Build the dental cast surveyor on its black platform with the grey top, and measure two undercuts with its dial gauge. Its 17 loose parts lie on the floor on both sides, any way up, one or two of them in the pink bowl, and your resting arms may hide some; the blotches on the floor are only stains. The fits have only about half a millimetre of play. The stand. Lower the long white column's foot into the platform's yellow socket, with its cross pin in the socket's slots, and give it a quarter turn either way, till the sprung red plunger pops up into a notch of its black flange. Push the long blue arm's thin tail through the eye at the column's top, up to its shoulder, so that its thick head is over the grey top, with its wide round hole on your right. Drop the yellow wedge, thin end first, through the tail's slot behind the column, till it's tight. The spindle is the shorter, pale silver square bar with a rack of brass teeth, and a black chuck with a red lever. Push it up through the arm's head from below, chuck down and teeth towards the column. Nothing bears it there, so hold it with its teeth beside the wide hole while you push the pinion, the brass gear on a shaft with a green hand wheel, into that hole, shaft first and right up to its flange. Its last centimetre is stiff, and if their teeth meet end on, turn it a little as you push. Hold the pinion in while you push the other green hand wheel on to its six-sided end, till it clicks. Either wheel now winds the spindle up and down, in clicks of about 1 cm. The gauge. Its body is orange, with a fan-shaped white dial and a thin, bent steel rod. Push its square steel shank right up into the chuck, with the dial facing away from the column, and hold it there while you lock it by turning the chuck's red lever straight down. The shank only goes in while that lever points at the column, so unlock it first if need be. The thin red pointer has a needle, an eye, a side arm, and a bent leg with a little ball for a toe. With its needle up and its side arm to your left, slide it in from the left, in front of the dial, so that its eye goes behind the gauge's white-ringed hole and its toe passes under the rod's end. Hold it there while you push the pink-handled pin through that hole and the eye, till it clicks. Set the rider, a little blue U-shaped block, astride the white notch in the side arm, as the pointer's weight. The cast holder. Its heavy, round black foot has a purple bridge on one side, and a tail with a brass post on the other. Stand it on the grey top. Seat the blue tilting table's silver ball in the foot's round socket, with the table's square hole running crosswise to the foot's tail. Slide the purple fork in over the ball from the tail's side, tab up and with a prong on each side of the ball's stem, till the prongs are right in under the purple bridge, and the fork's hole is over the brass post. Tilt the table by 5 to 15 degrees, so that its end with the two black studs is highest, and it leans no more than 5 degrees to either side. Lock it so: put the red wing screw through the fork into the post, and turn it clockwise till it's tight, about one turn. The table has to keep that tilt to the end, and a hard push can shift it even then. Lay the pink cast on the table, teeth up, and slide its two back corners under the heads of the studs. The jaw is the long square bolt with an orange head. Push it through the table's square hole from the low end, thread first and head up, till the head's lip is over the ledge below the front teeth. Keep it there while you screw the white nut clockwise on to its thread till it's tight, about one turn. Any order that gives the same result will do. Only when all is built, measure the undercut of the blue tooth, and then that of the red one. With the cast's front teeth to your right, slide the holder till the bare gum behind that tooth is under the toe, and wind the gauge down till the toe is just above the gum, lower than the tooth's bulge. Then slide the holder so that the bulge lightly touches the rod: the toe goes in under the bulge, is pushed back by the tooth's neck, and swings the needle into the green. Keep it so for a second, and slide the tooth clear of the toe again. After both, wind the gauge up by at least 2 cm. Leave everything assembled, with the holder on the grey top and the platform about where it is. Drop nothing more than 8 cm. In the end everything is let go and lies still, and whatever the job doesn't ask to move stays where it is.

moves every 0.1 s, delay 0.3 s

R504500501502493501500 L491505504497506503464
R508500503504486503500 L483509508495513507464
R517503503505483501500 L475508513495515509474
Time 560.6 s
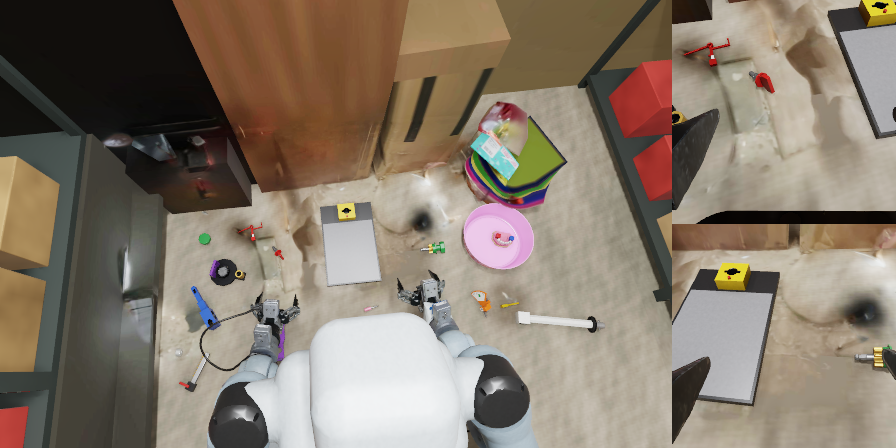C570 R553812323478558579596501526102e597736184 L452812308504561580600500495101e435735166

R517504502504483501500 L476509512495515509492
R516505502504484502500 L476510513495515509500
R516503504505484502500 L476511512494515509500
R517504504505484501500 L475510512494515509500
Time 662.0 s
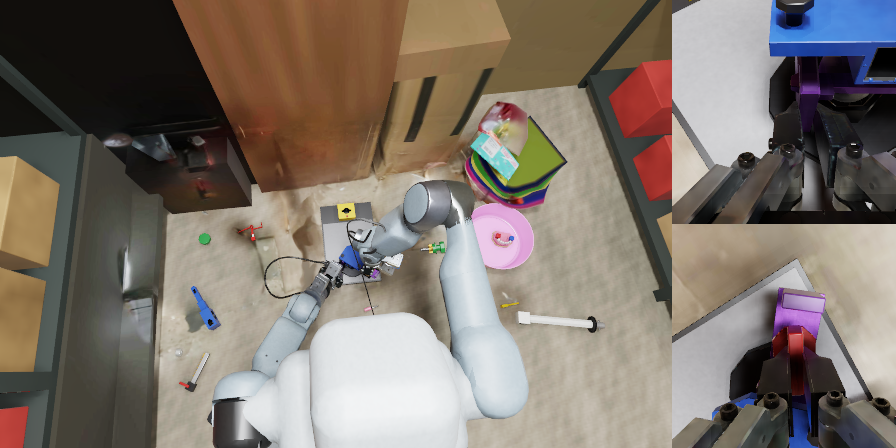C570 R522849335501600500461500408008e552690332 L502858343541564565585500447009e435769223

R499500499500520501493
R499500500500519500493
R499501500500518500493e527516497
R500501500500518500493e530519495
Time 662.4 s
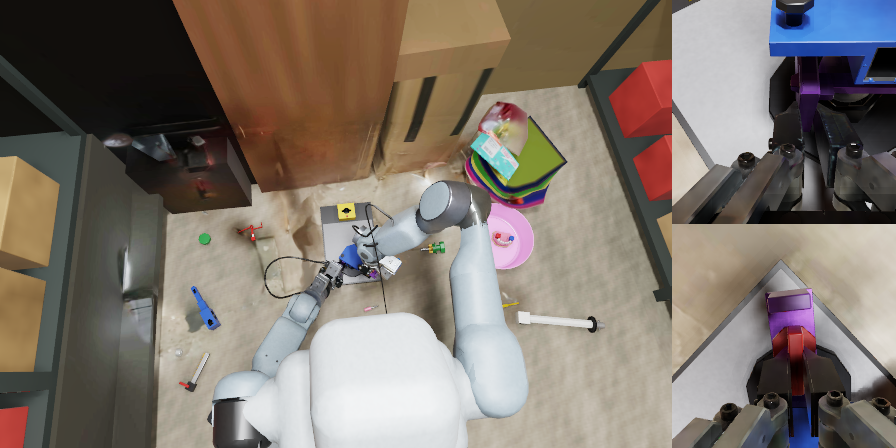C570 R523850335501600500439500421008e562694332 L502858343541564565585500447009e435769223

R499501500500520501493
R499501500500519500493
R500500500500518500493
R500500500500518500493e519514494
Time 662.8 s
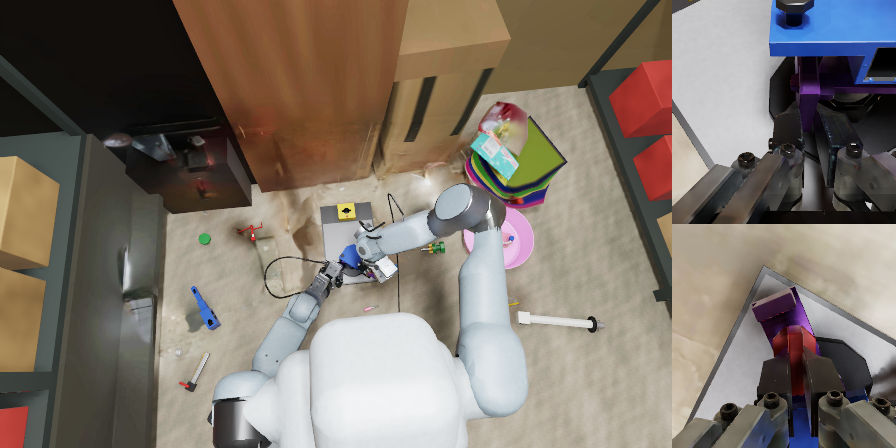C570 R523850335501600500419501441008e571699331 L502858343541564565585500447009e435769223

R500501500500519500493e520515493
R499501500500519501493
R500500500500518500493
R500500500500519500493
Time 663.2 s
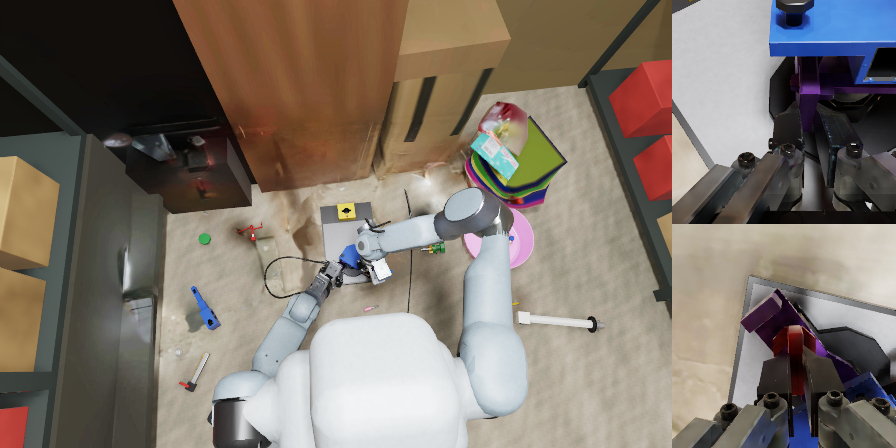C570 R523850335501600499406501465008e577704330 L502858343541564565585500447009e435769223

R500501500500519500493
R500501500500518500493
R500500500500518500493
R500500500500519500493
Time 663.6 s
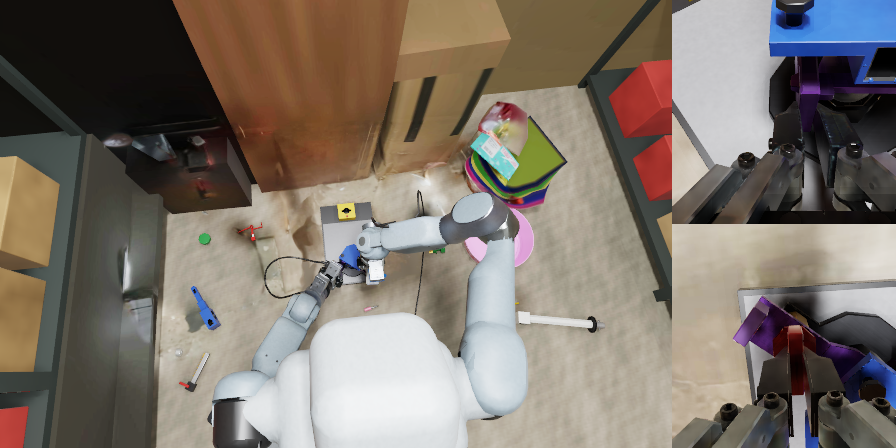C570 R523850335501600499400501493008e581707328 L502858343541564565585500447009e435769223

R500500500500519500493
R500501500500518500493
R500501500500518500493
R500500500500519500493
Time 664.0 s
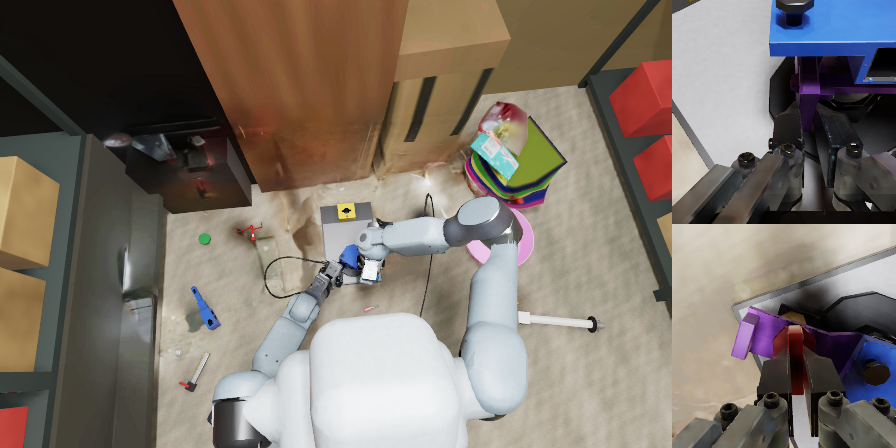C570 R523850335501600499402501521008e584710326 L502858343541564565585500447009e435769223

R500500500501519500493
R500501500501518500493
R500501500500518500493
R501500500500519501493
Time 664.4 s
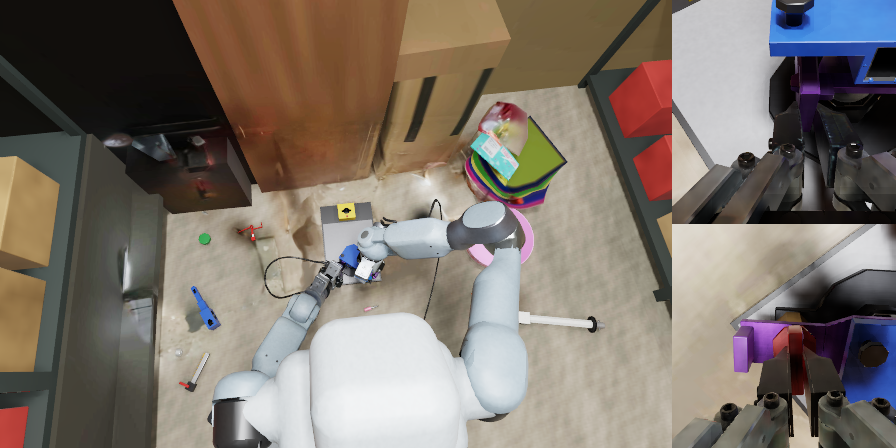C570 R523850334501600499412501547008e587714324 L502858343541564565585500447009e435769223

R501500500500519501493
R501501500500518500493
R500501500500518500493
R500501500500519500493
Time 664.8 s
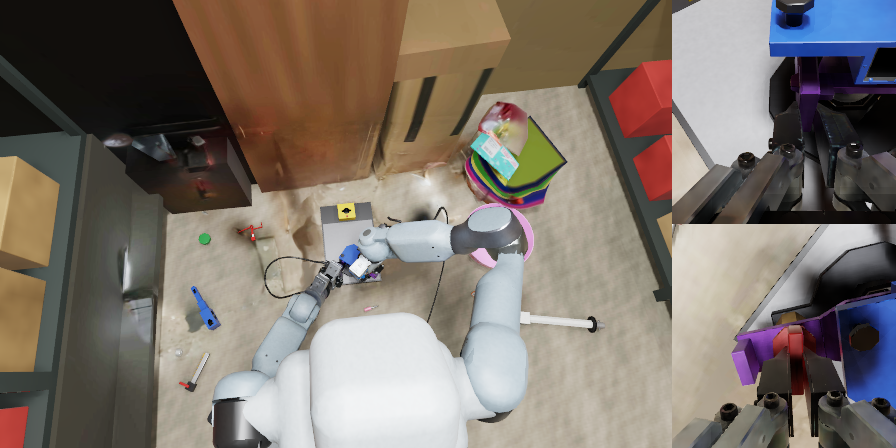C570 R523850334500600500428501570008e590717322 L502858343541564565585500447009e435769223

R500500500500519500493
R500500500500518500493
R501501500500518500493
R501501500500519500493
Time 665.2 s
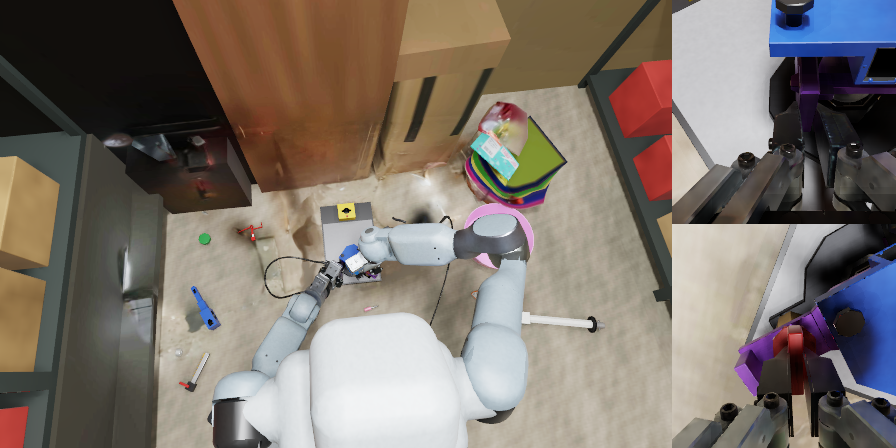C570 R523850334501600500450501587008e592720320 L502858343541564565585500447009e435769223

R502500501501518499493e466456529
R503500501501518499493e474470518
R502500500501516499493
R502501500501516499493
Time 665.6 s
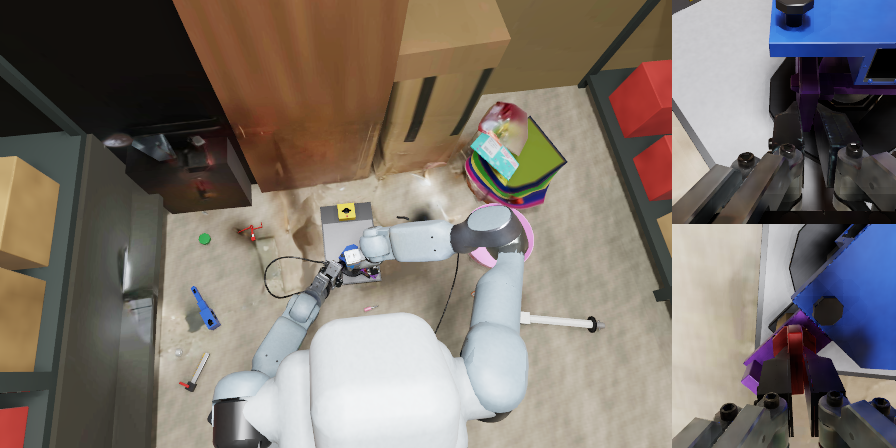C570 R523850334500600499477501597008e589715323 L502858343541564565585500447009e435769223

R501501500500517499493
R501501500500518500493e494495503
R501501500501518500493
R501500500501517500493
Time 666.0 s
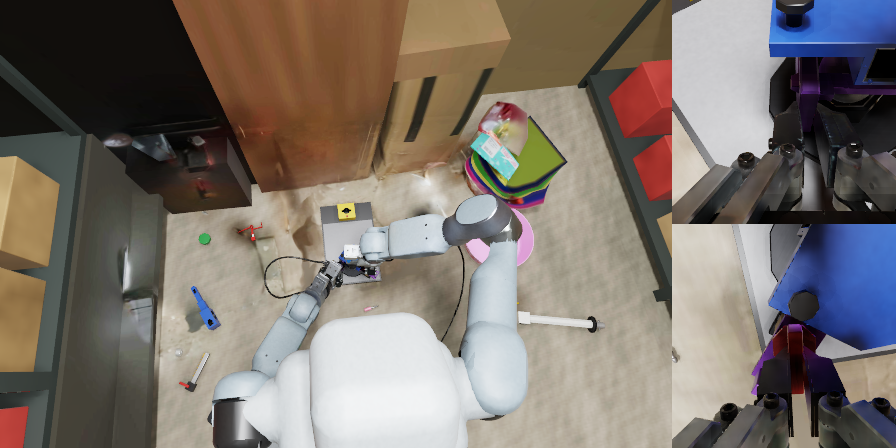C570 R522850334500600499505501600008e583708327 L502858343541564565585500447009e435769223

R500501500500518500493e501501499
R500501501500519500493e498498501
R501501501501518500492
R500501501501518500492
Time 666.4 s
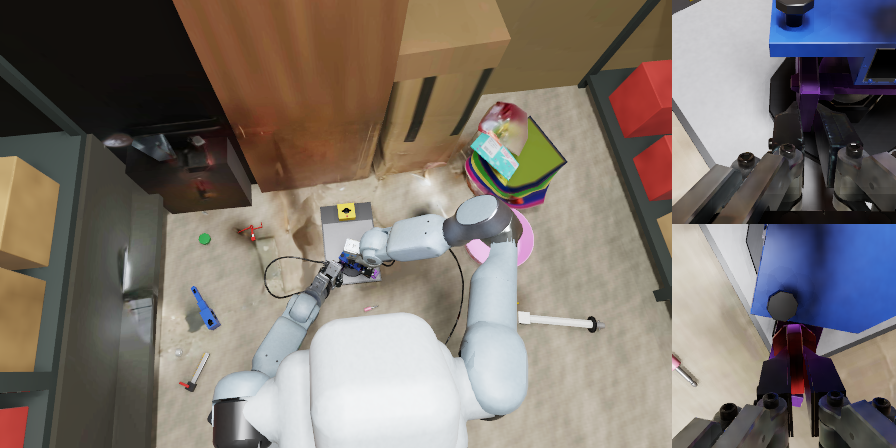C570 R522851333500600500531500595008e583709327 L502858343541564565585500447009e435769223

R500501501500519500492e497498501
R500501501500519500492e493493504
R501501503501510500491
R501501502
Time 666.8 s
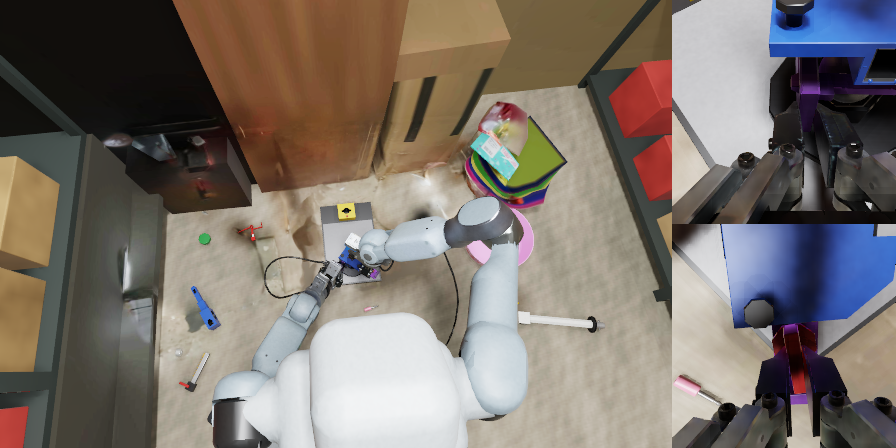C570 R522851333500600499556500583009e584710326 L502858343541564565585500447009e435769223

R501501502
R501501502
R501501502
R501501502
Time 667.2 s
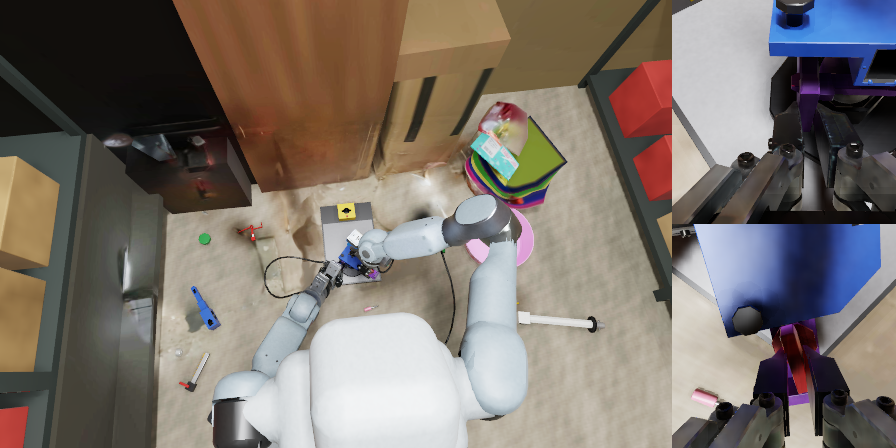C570 R522851333500600499566501575011e583709327 L501858343541564565585500447009e435769223

R501501502
R501501502
R501501502
R501501502
R501501502
R501501502
R501501502
R501501502501500500514
R501501502501500500509
R501501502501500500506
R502501501
R502501501
R502501501
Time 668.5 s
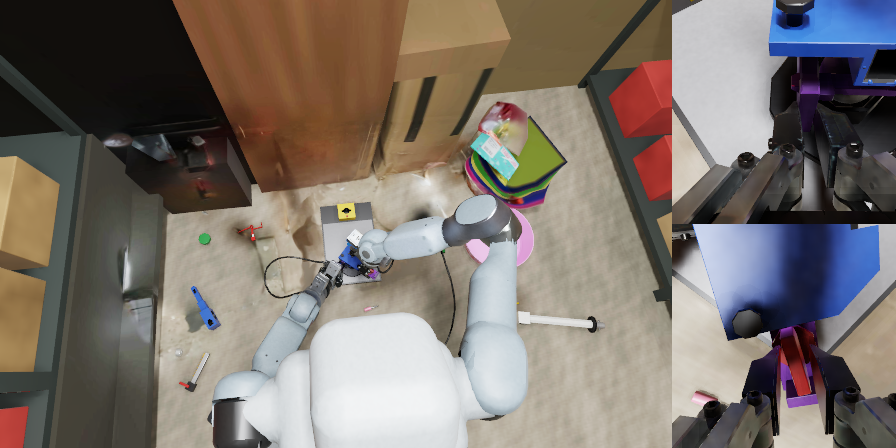C570 R522851333500600499566501575019e583709327 L501858343541564565585500447009e435769223

R502501501
hold
R501497501500492500500
R500495500500485500500
R500482499500485500500e484469511
R500471498499486500500e483457512
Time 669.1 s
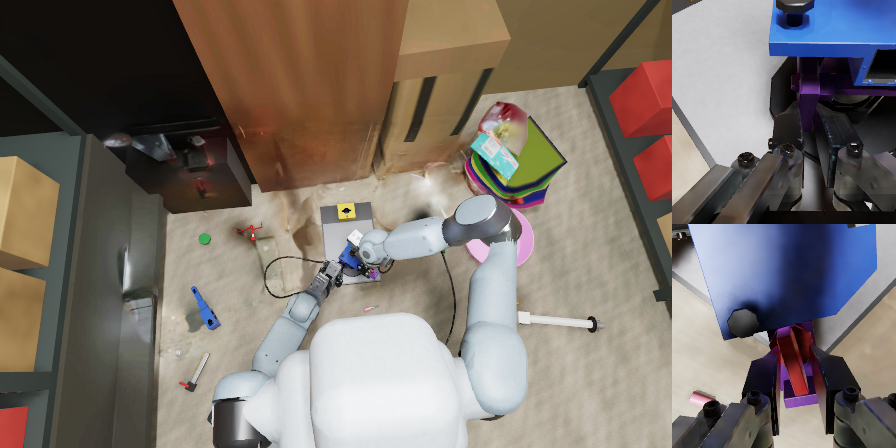C570 R522851334500600500565500576019e582707328 L501858343541564565585500447009e435769223

R501464502500486499500
R502464502501488499500
R500479498500473500500e479463505
R501493498499458500500e464467505
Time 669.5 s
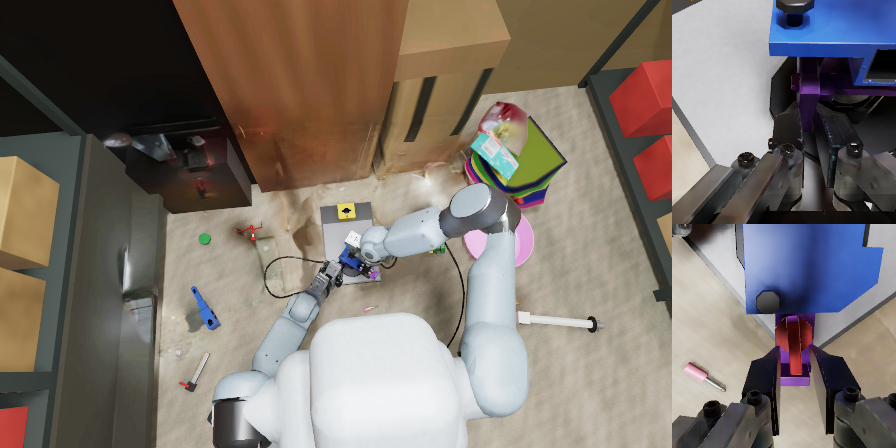C570 R522843334500600499547501588019e577696331 L501858343541564565585500447009e435769223

R505499499500453498500
R506499501500454498500
R504499501500454499500
R504499502500454499500e486492499
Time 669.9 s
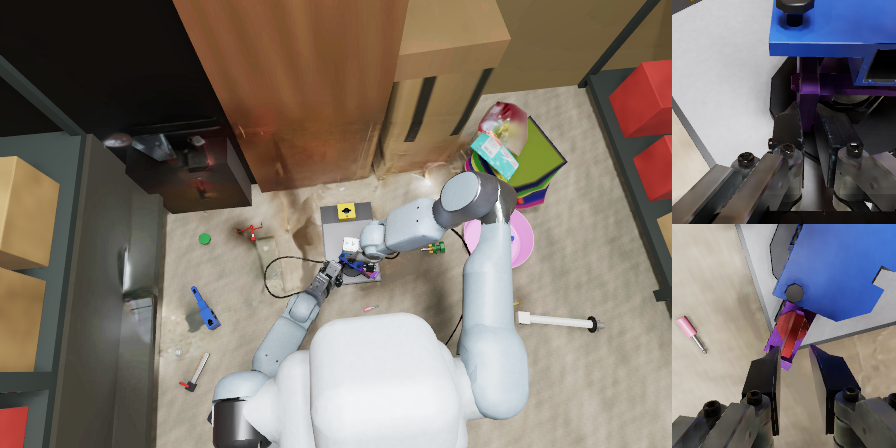C570 R521836333499600500502500600019e569684332 L501858343541564565585500447009e435769223

R505499502500454499500e494496499
R501500500500456500500
R502500500500455499500
R503499500500454499500e489495499
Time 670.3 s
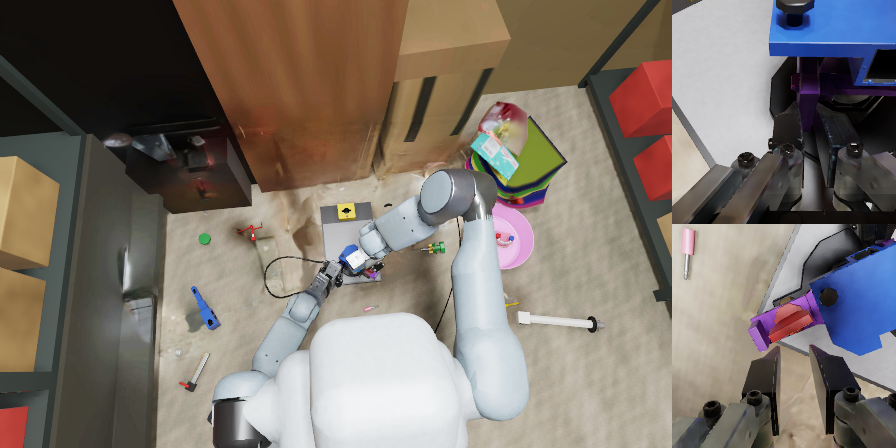C570 R523836334500600500437500577019e558678332 L501858343541564565585500447009e435769223

R504499502500474499500e503500500
R501499500500496500500
R498500498
R500500498
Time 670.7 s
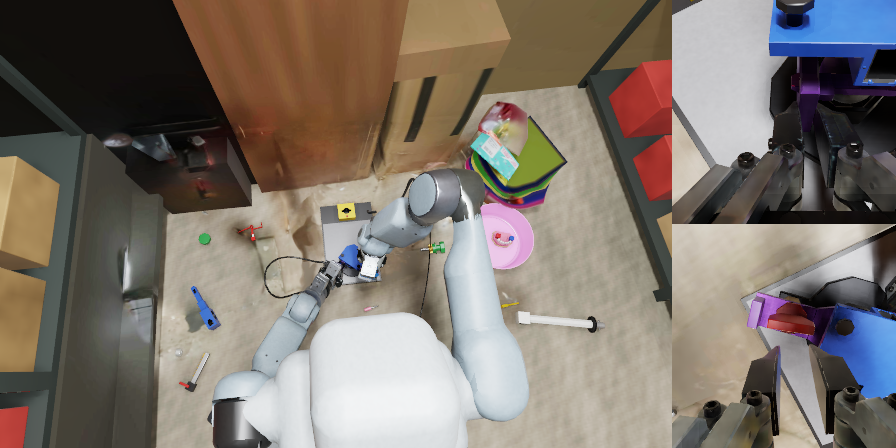C570 R523836335501600500403501525019e552676332 L501858343541564565585500447009e435769223

hold
hold
hold
R503502487499508500510 L500500500500500500514
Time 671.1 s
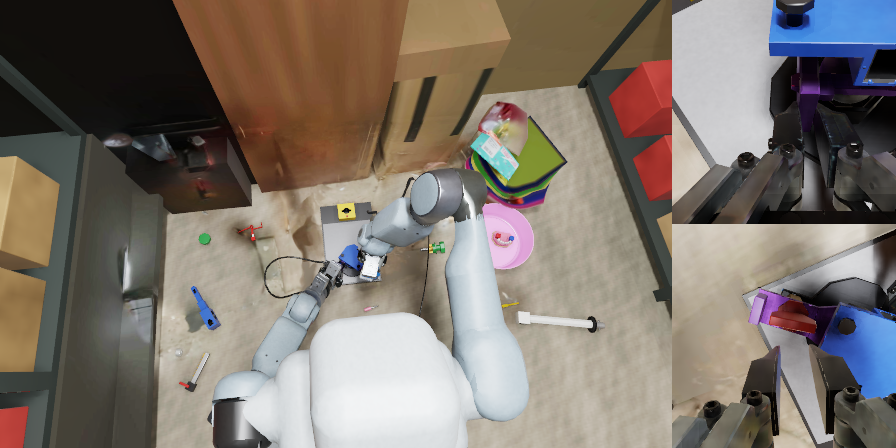C570 R523836335501600501403501523019e553676332 L501858343541564565585500447009e435769223

R507505475500515500510 L500500500500500500511
R510506467499517500508e538519503 L500500500500500500509
R510506464498517500500e546524502 L499497504
R508506465498519501500 L495489497
R506505464499518501500 L491483490e481493488
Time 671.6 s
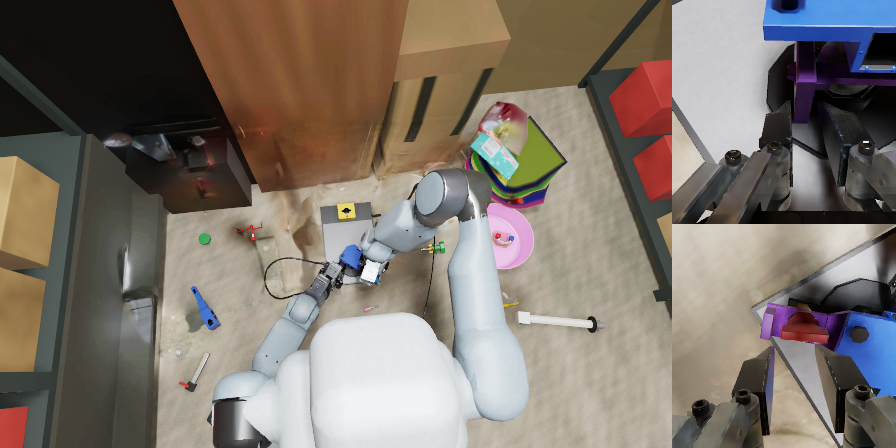C570 R525837330501600502407500536027e557678332 L502859342541565564585500447018e434769222

R507505470499515501500 L484479484e474489482
R506504472498513501500e526519496 L480476482502501500500
R505503478499512500500e522517496 L482476484
R504503478499511500500 L477478488504501498500
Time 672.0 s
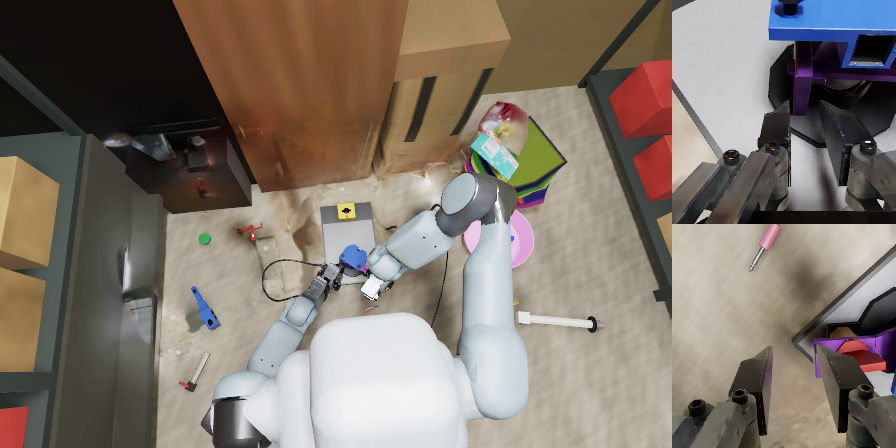C570 R530839318501600501420500559029e572686332 L499855338541565564585500447019e430767219

R504503479500511501500 L474477490505502496500
R506504479499512501500 L467480490504503497500
R503503484499507500500e499504500 L479486495503502499500
R502502485499507500500e494501501 L479485496504501499500
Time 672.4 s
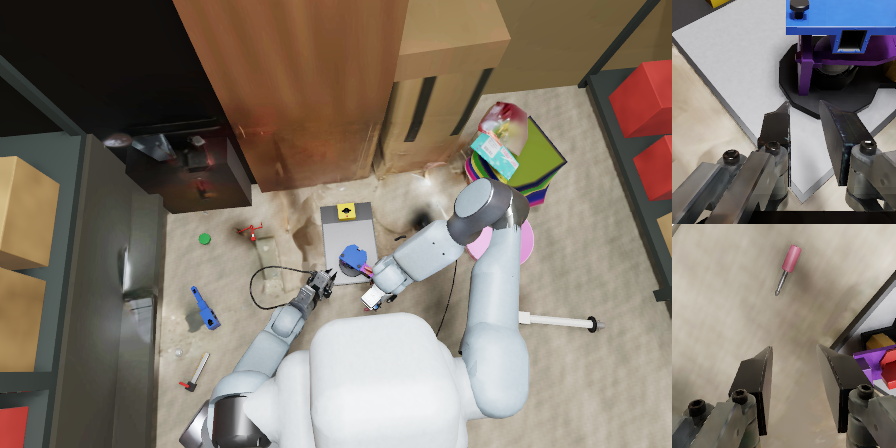C570 R532840310501600501431500573029e580692331 L491846331544561566583499445019e421762212

R505502484500509500500 L477480492505502497500
R510504480500511499500 L466481490504503498500
R505503483499507500500e497503500 L478487495503502498500
R502502484499507501500e492500502 L479486496504501498500
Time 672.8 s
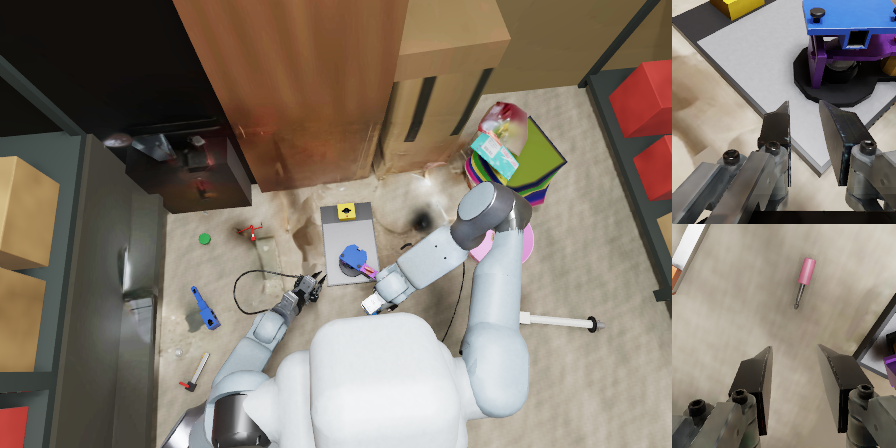C570 R534842303500600500442500581029e582695330 L482840328549556567581499442019e412755207

R505502487500509500500 L475482492504502497500
R509503480499511499500 L466482490504503498500
R504502484499507500500e497504500 L478487495503502499500
R502502484500507500500e491501502 L479488494503501499500
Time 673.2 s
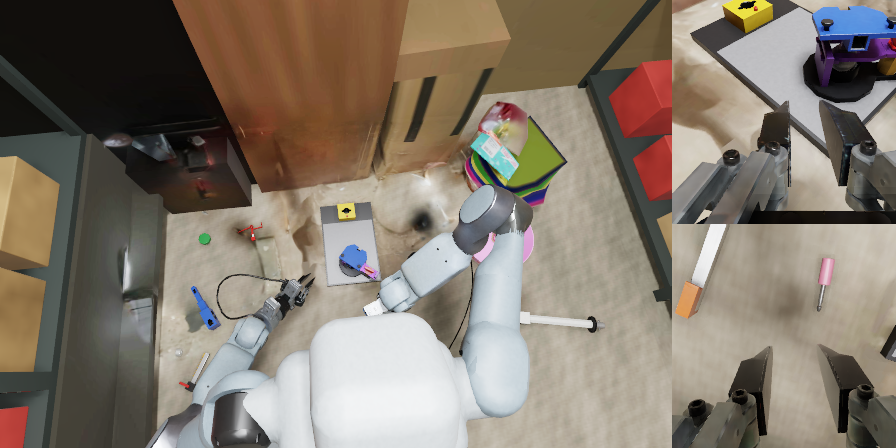C570 R536843297500600500453500588029e583698329 L473834324554551567579498439019e405749204

R506502486501509500500 L475482491504502497500
R509504479499511500500 L467481491505503498500
R506503484499507500500e495503501 L477488495503502499500
R503502485499507500500e487501504 L478489494503501499500
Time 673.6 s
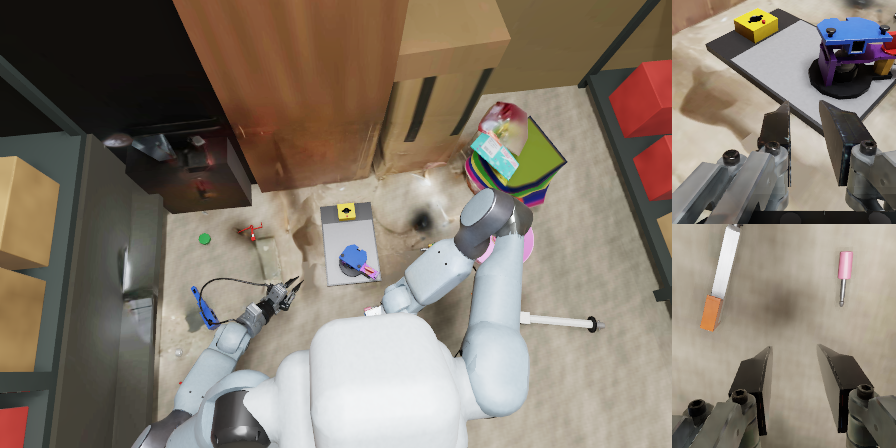C570 R538844291500600501467499594029e585701328 L462826319559544568576498435019e398741201

R506502485500509499500 L475483491504502497500e492486494
R508503481500510500500 L468484490504502498500
R504502483499507500500e492504501 L476489495503501499500
R502502487499506500500e482498506 L481491496502501500500
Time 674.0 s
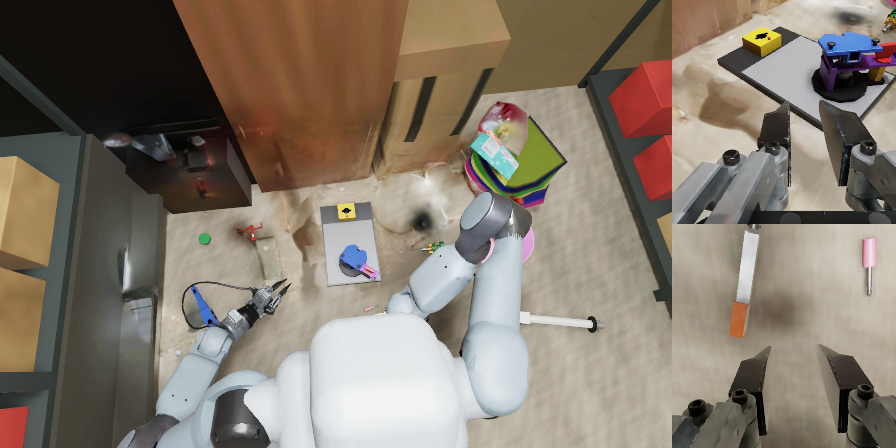C570 R540845285500600500478500598029e585704328 L455821316562539568574499433019e394735200

R503501492500504500500 L483489496503501499500
R506502491500505500500 L483491496503501499500
R503502491500505500500e489501503 L486494496
R502501491499504500500e483498505 L488494498501501500500e503501494
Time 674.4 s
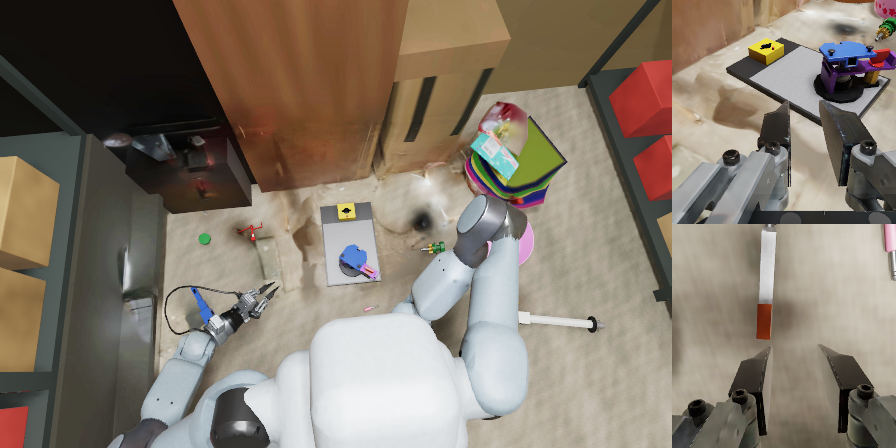C570 R541846280500600500489500599029e583706328 L446816313565535567572500431019e391730199

R502500495 L490494499e506504494
R504500497500502499500 L490495501502500500500
R502500496 L491496500
R500501495500502500500 L492496500501500499500
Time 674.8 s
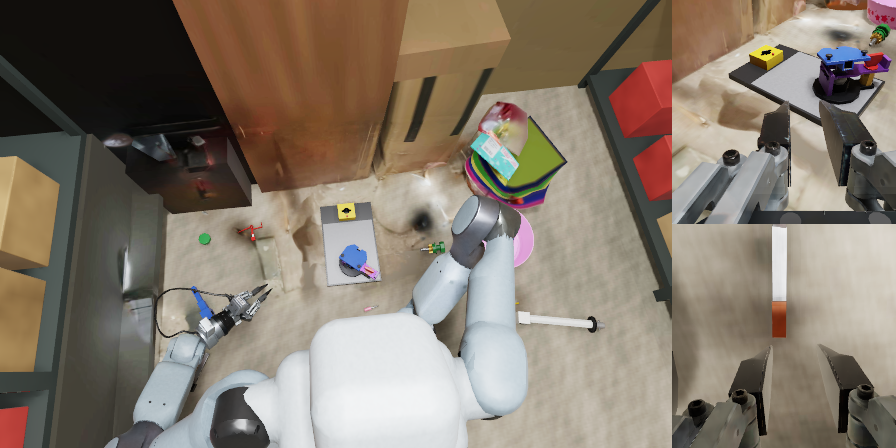C570 R543846276500600499495501600029e581707328 L442813311567533567570500429019e390728198

R501501495500503501500 L492495499
R500500496e495500501 L494497500e507505494
R501500498e492498502 L496498501e508507494
L497499503
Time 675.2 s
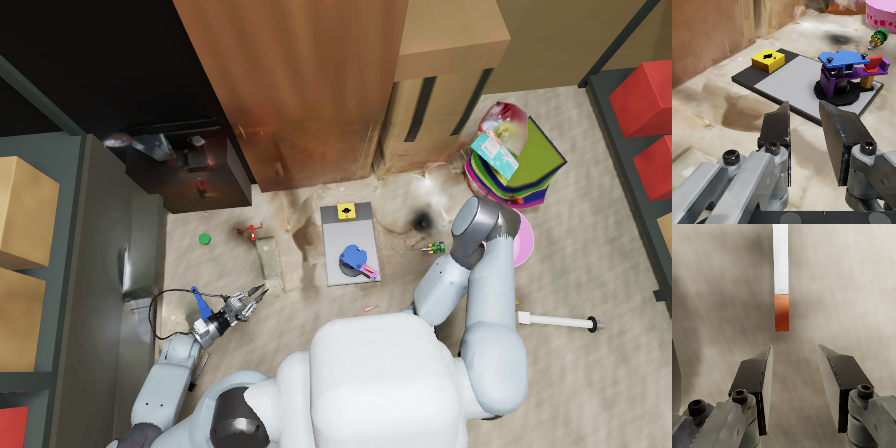C570 R544847276500600500498500600029e581708328 L439812310568531566570500429019e391729197

L497499502
L498499502
L499499502
L499499502
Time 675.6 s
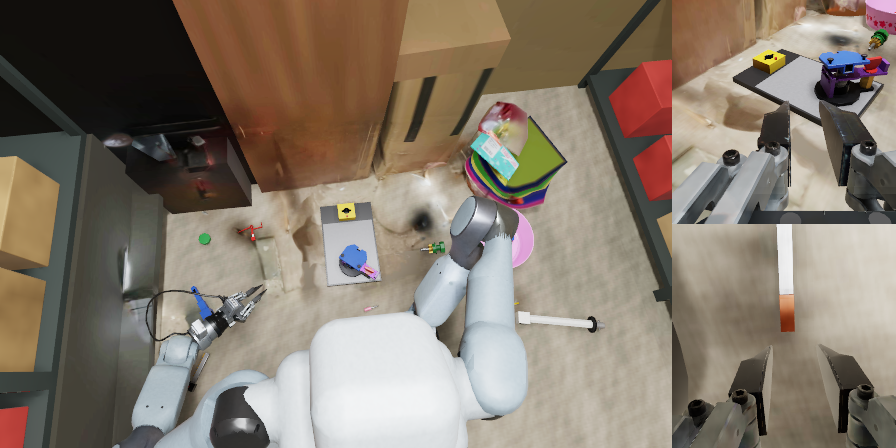C570 R544847275500600500500500600029e580708328 L438811310568531567570500429019e392730195

L499499502
L499499502
L499499502
L499499502
L499499501
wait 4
R499515497
R498529495499501500500
R499525495
R499521499
R498521500
R499519500e504517492
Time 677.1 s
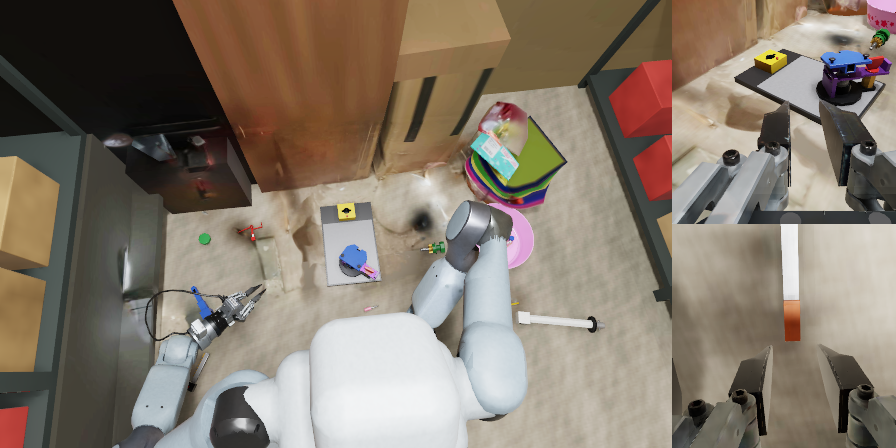C570 R543853274500600499500501600029e578712327 L438811310568531567570500429019e393730195

R500516500e507515492
R500514499
R500512499
R499510500
